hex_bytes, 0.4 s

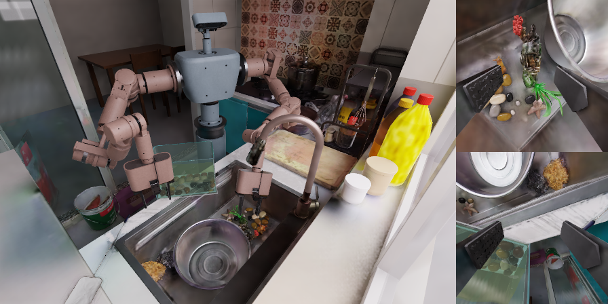R -266 644 624, 0 100 -1, -88 0 -48, 82. L 89 786 688, -16 88 -45, -95 -27 -19, 72. Camera 706, 0 56 83, 100 0 0

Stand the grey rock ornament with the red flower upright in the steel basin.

80080080080080080000081D80181B7E4810804251
